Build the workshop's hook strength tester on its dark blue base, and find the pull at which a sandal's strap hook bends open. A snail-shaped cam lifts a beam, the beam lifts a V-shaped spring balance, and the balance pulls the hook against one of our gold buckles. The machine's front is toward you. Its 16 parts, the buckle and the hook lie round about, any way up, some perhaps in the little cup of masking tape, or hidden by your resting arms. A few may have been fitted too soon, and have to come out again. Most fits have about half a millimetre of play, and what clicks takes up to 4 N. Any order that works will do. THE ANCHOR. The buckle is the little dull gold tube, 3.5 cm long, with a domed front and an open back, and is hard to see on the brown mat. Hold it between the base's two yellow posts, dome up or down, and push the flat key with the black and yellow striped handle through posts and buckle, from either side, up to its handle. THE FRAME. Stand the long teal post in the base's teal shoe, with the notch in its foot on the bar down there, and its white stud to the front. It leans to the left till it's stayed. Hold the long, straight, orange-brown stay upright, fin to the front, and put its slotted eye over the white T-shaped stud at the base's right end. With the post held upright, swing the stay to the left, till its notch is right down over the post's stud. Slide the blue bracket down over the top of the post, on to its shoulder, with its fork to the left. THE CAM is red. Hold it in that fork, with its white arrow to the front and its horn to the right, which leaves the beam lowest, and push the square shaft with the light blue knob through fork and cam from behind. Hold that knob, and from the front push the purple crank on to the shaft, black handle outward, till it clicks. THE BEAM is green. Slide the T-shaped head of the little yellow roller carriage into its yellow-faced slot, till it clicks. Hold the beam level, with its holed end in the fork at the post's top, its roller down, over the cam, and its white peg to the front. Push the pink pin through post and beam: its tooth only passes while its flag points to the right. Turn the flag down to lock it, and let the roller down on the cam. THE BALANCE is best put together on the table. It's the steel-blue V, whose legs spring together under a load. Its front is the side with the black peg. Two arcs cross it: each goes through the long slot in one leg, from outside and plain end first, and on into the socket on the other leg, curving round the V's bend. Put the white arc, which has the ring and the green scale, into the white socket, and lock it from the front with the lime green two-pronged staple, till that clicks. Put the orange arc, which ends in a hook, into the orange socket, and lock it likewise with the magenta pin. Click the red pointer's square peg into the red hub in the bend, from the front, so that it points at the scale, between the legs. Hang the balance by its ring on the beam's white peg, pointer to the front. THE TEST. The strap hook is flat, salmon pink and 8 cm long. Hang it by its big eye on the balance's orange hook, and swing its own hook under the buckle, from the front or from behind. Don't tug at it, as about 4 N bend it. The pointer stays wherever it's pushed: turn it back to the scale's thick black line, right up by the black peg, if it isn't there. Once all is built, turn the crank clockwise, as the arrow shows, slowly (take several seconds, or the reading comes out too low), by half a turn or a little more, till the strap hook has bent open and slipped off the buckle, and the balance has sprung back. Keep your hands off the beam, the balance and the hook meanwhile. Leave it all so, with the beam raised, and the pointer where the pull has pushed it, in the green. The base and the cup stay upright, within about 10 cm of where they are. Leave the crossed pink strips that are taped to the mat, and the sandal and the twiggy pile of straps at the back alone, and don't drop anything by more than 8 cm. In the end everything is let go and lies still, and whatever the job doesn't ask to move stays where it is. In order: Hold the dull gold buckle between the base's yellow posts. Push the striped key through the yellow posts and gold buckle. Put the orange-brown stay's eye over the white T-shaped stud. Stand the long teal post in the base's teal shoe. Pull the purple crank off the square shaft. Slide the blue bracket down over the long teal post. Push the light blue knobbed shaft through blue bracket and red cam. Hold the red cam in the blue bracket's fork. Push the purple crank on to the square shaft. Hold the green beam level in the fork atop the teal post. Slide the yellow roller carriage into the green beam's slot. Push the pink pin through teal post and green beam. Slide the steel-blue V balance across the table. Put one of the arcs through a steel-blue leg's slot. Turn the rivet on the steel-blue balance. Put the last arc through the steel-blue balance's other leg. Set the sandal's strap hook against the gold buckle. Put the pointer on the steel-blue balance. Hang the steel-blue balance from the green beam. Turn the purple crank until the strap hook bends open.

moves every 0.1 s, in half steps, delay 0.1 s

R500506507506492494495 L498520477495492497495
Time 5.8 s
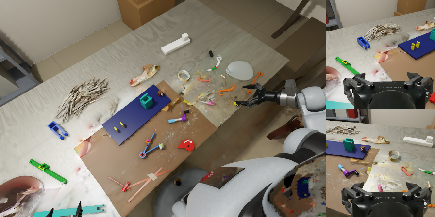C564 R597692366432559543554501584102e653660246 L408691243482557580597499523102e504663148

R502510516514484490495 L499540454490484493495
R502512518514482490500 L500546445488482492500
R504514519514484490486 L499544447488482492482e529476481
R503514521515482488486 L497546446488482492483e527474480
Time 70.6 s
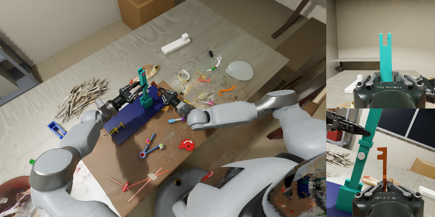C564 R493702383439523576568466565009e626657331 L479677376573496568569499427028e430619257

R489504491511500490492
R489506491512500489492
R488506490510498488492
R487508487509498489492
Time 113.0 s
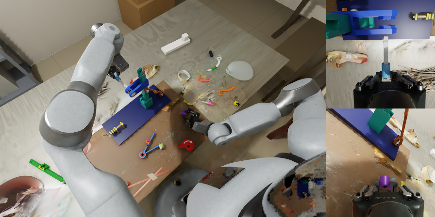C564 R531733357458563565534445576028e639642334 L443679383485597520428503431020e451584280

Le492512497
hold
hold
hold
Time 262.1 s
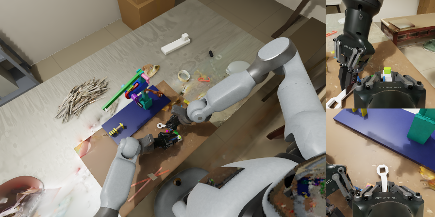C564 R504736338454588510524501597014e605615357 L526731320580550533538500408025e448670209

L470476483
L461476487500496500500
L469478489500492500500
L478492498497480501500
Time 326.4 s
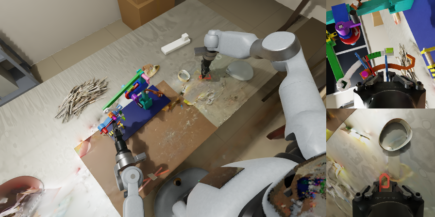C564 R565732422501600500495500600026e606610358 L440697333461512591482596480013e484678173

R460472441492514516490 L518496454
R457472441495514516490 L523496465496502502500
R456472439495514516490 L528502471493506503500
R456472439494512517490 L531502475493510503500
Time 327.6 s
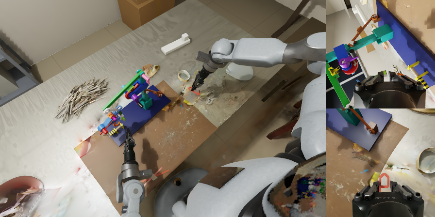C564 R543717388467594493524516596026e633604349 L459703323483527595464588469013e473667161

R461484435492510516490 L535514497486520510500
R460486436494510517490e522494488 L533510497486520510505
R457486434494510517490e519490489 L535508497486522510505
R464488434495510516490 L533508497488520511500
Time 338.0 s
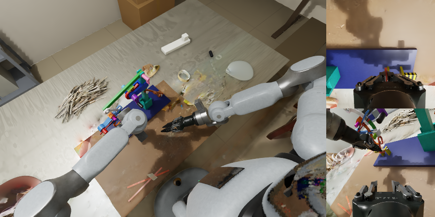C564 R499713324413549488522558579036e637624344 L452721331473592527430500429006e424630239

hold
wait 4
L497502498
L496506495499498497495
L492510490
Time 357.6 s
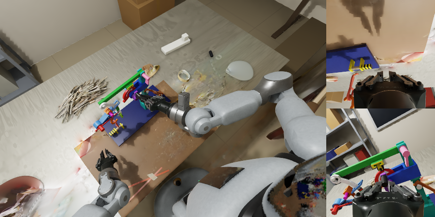C564 R473667349421531553561546564016e617645344 L429714299460564566415501448015e419614186

R506506509
R504506505
R504506505
R504506505
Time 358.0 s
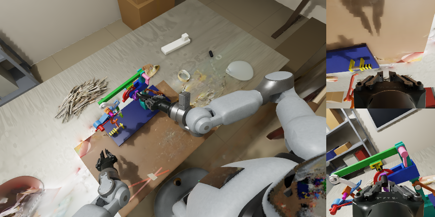C564 R474667350421531553562547564016e617645344 L429714299460564566415501448015e419614186

R504506505
R504506505
R502504504
R502504504
R501504503
R502504501
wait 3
R500502500500500500519
R500502500500500500519
R500502500500500500516
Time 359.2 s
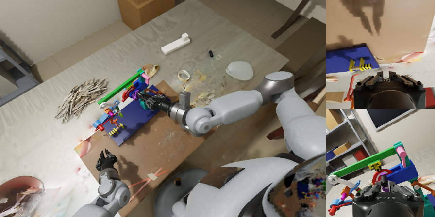C564 R474668351422532554562546563024e618645344 L429714299460564566415501448015e419614186

R498496499499500502505
R497494498
R497494498
R497494498
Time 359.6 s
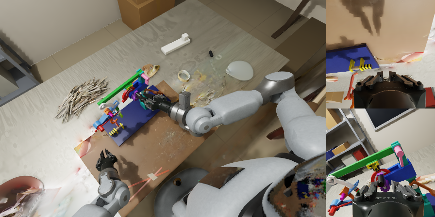C564 R474668351422532554563547562034e618645344 L429714299460564566415501448015e419614186

R517488485
R535482472
R541482467
R534486470
R526488474
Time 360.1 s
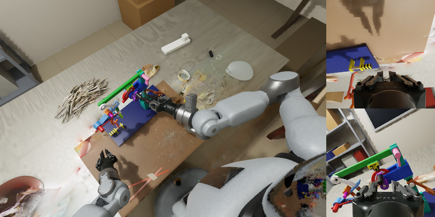C564 R480665347422532554563547562034e622644343 L429714299460564566415501448015e419614186

R516494482e514506490
R513494484e514508490
R513494487
R513492487
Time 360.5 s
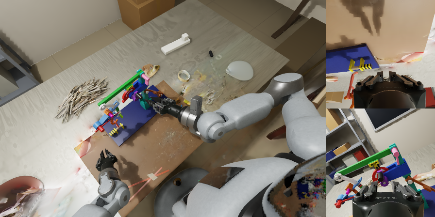C564 R484664344422532554563547562034e626644341 L429714299460564566415501448015e419614186

R511494490
R509494489
R508496491
R508496491
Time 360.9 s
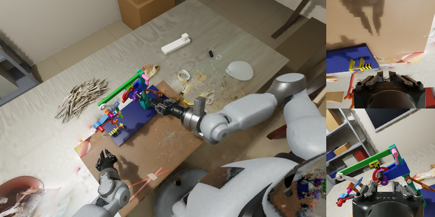C564 R486663343422532554563547562034e627643341 L429714299460564566415501448015e419614186

R508496491
R505496492
R503498495
R502498497
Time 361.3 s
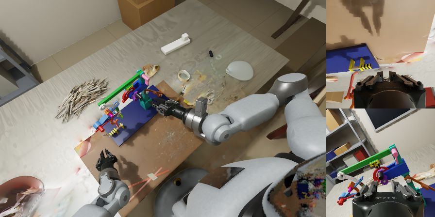C564 R488663342422532554563547562034e628643341 L429714299460564566415501448015e419614186

R500498496
R499498494
R499500497
hold
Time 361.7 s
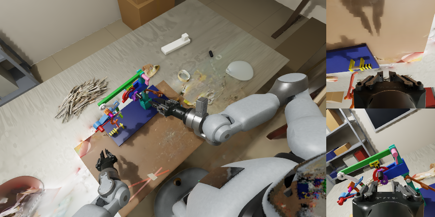C564 R488662341422532554563547562034e629643341 L429714299460564566415501448015e419614186

hold
hold
hold
hold
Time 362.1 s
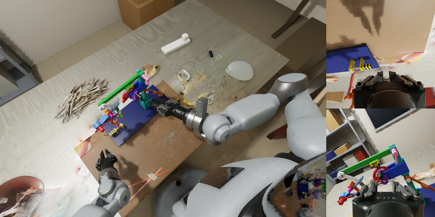C564 R488662341422532554562547562034e629643341 L429714299460564566415501448015e419614186

hold
hold
hold
hold
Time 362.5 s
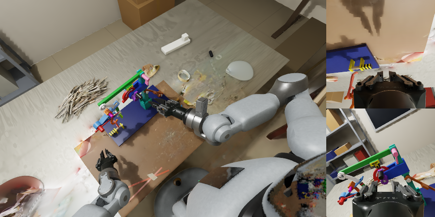C564 R488662341422532554562547562034e629643341 L429714299460564566415501448015e419614186

done
